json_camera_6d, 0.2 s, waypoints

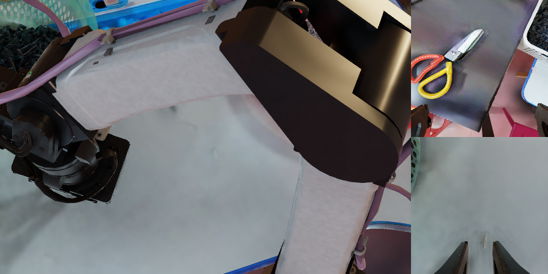R -134 36 831, -3 20 98, 95 31 -3, 20. L -394 166 367, -48 18 86, 65 -58 49, 90. Camera 765, 15 -54 -83
{"right": {"position": [-0.134, 0.036, 0.831], "rotation": [0.309, -0.930, 0.199, 0.950, 0.309, -0.032], "gripper": 0.020}, "left": {"position": [-0.394, 0.166, 0.367], "rotation": [-0.586, -0.793, -0.164, 0.652, -0.582, 0.486], "gripper": 0.090}}

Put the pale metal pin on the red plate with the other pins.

{"right": {"position": [-0.132, 0.045, 0.843], "rotation": [0.358, -0.920, 0.158, 0.934, 0.353, -0.057], "gripper": 0.021}, "left": {"position": [-0.394, 0.166, 0.367], "rotation": [-0.586, -0.793, -0.164, 0.652, -0.582, 0.486], "gripper": 0.090}}
